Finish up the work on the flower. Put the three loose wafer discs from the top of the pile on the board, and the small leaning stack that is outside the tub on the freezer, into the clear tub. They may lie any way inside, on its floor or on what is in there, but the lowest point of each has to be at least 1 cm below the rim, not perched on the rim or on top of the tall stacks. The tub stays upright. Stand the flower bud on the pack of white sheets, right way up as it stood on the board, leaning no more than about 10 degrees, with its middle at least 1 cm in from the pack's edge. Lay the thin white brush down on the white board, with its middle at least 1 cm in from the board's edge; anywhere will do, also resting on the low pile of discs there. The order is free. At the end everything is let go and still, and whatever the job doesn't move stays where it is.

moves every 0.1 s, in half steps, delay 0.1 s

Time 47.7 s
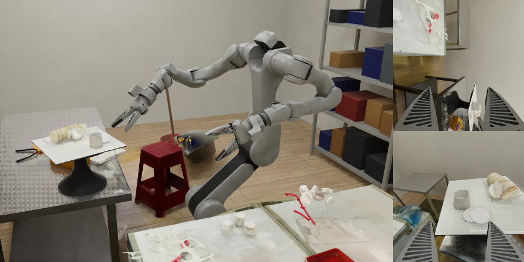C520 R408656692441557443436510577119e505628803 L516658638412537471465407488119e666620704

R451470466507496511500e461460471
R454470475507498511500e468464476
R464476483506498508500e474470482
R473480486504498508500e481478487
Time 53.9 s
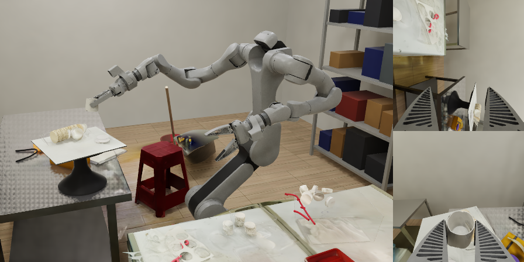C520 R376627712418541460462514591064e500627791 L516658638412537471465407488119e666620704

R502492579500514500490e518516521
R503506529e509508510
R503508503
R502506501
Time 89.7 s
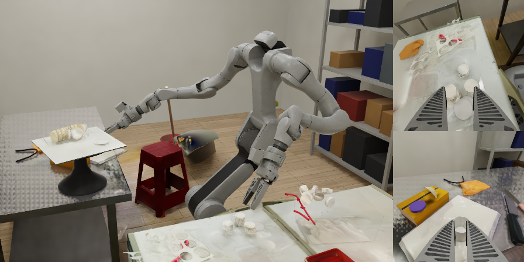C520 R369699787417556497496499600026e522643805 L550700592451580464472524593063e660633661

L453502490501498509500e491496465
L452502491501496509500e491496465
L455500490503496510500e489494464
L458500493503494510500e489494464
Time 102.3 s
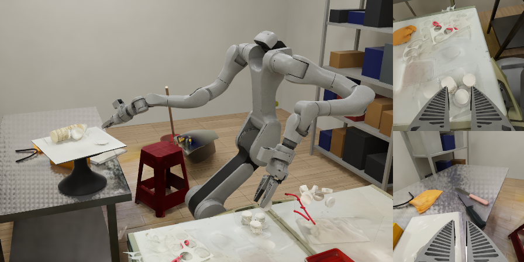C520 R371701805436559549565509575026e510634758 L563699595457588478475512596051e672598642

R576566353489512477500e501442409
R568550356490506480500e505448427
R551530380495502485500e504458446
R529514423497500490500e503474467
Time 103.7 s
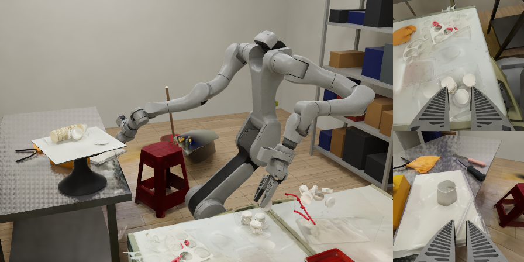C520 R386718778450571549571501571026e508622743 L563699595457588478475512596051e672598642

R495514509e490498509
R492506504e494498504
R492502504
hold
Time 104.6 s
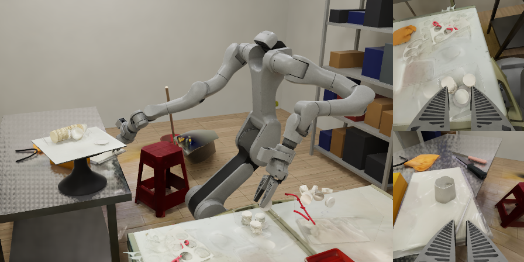C520 R385720779449571549571501571021e506622746 L563699595457588478475512596051e672598642

R502502501500500500495
R501502498500500500495
R499502496500498500495
R498502493500498500495
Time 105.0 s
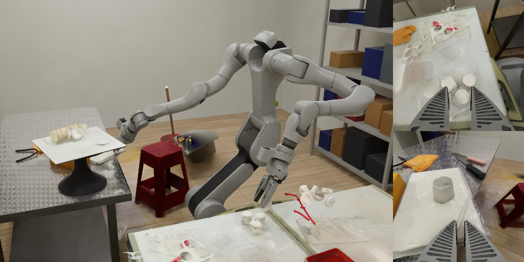C520 R386720780450571550571501570016e506622746 L563699595457588478475512596051e672598642

R498502493500498500495
R498502493498498499495
R498500493497498501495
R499500496497498501495
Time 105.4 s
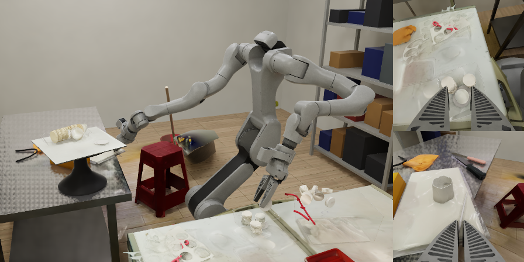C520 R386720779449571549571502571007e506622746 L563699595457588478475512596051e672598642

R499500496500500500495e499496497
R499500497500500500495e494492498
R500500500500500500495
R500500500498500499495
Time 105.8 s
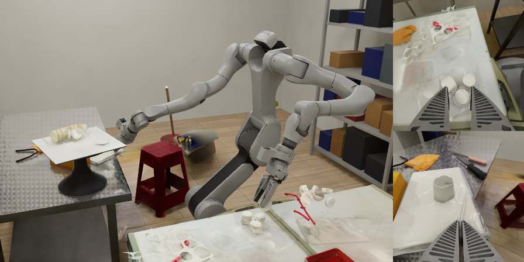C520 R386720779449570549570501571005e506622745 L563699595457588478475512596051e672598642

R500488500498500499508
R500476500
R501470503
R501468503
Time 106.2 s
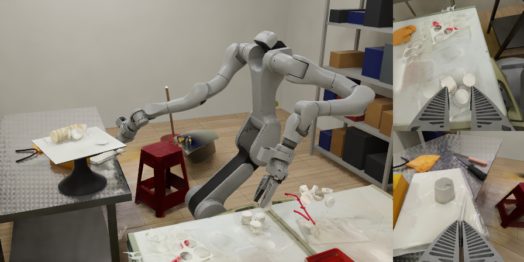C520 R385717778449571548570502571005e508623744 L563699595457588478475512596051e672598642

R501478503
R501490503
R501496504
R501496504
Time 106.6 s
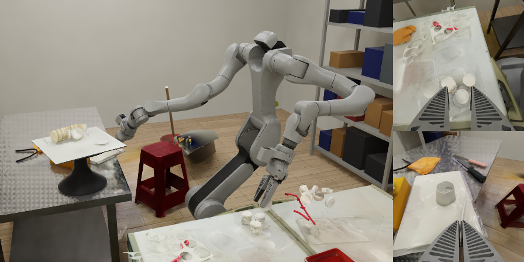C520 R386714778449571548570502571005e509624743 L563699595457588478475512596051e672598642

R501496504
R501496504
R501498504
hold
hold
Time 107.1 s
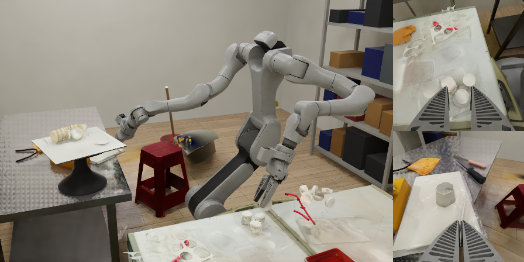C520 R385714779449571549570502571005e510624743 L563699595457588478475512596051e672598642

hold
R499496504e500502500
R493482508501500503500e504504501
R483460513501498504500e508510501
R475442517498496506500e509514503
R470422519499494510500e513518505
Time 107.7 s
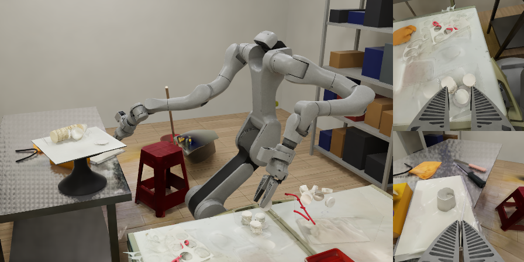C520 R383707781447570548569503572005e511625743 L563699595457588478475512596051e672598642

R468406512500492513500e517522506
R469394497498486512500e519524507
R474384489500484513500e518524509
R483378477501480515500e521526507
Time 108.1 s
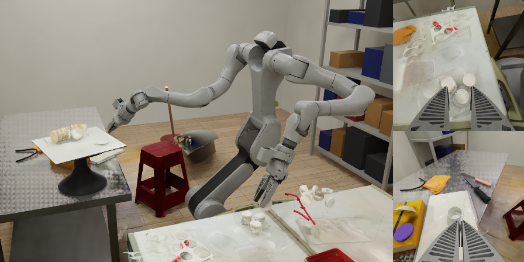C520 R376685780437565542562510578005e514630744 L563699595457588478475512596051e672598642

R492380463501478515500e523526508
R499388455502476513500e521524507
R505398455504478512500e516520508
R509414457504480512500e517518506
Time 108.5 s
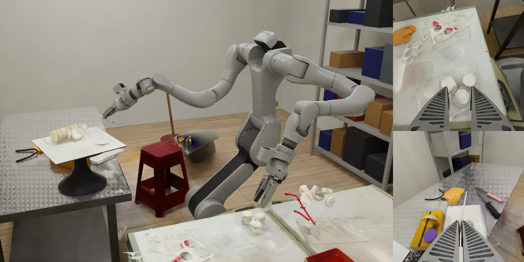C520 R376662771425558532547514587005e518634745 L563699595457588478475512596051e672598642

R511436464503484510500e513514505
R507464475501490504500e507508505
R502484488e501502503
R501494496
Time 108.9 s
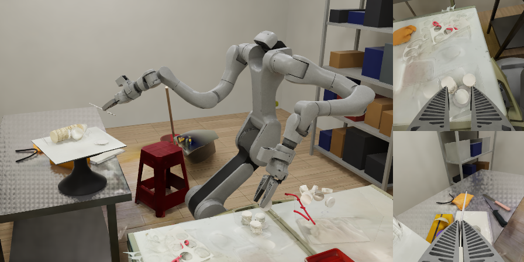C520 R378654767421555527541514590005e520636745 L563699595457588478475512596051e672598642

R499496496
R498498495
R498498495
R498498495
R499498496
hold
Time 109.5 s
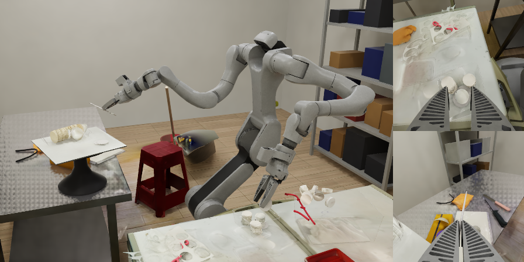C520 R378654766421554527540514590005e520636745 L563699595457588478475512596051e672598642

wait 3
R489492471499494502500e497498501
R466470392501474504500e485488501
R449444297501452509500e470476500
R455432225502434507500e457464502
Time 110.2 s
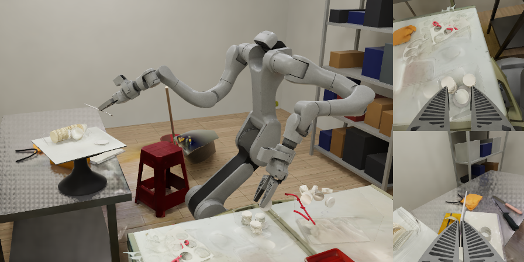C520 R372648743415552511522515596005e517633746 L563699595457588478475512596051e672598642

R485446195508424503500e445454506
R520474210513422498500e441448511
R550516259518428491500e442446515
R563552329522440487500e445446519
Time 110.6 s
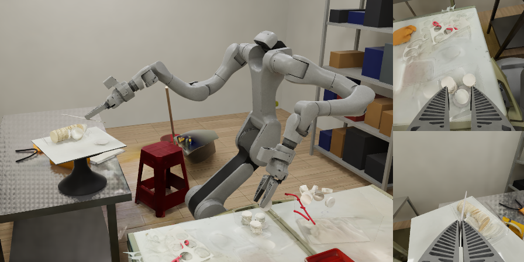C520 R378645681423555468467509594005e507625747 L563699595457588478475512596051e672598642

R558572402523454483500e448448520
R543574462522468480500e455450520
R523558500516480485500e464458517
R506530513510492491500e479474512
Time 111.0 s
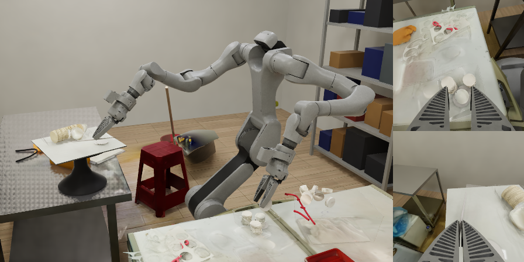C520 R390660667441569458443502582005e500617750 L563699595457588478475512596051e672598642

R499510510e490488505
R496498505
R497498503
hold
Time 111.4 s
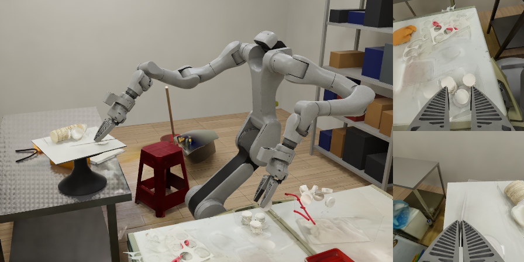C520 R390662668443571459443502582005e498614751 L563699595457588478475512596051e672598642

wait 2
R497516503e500506506
R494544506500496500500e503516516
R493552508e502520518
R494534511e502514511
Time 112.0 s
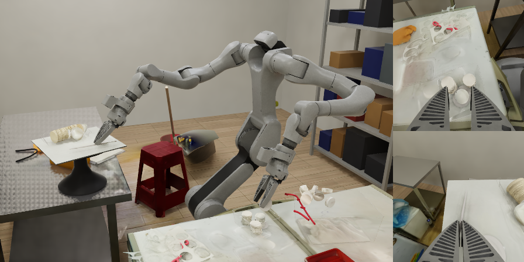C520 R389668668444571458441501581005e498616753 L563699595457588478475512596051e672598642

R499510504
hold
hold
hold
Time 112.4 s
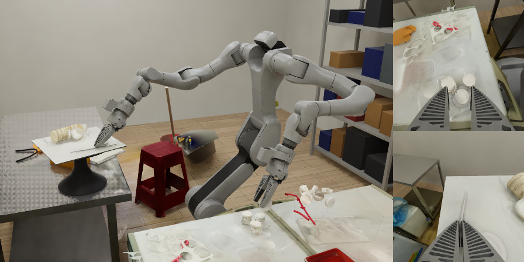C520 R389669669444571458441501581005e498617754 L563699595457588478475512596051e672598642

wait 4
R497498501500500500525
R497500501500500500525
R498500499500500500515
hold
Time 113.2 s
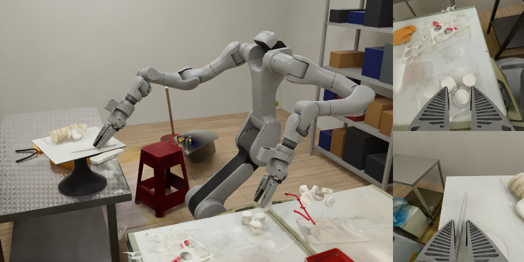C520 R389669669444571458441502581028e498617754 L563699595457588478475512596051e672598642

hold
hold
hold
R506490502
R511480506
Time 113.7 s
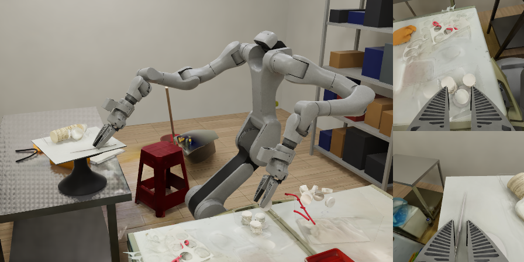C520 R389668669443571458441501581028e498617754 L563699595457588478475512596051e672598642

R516476510
R517480512
R517480512
R517480512e493504521
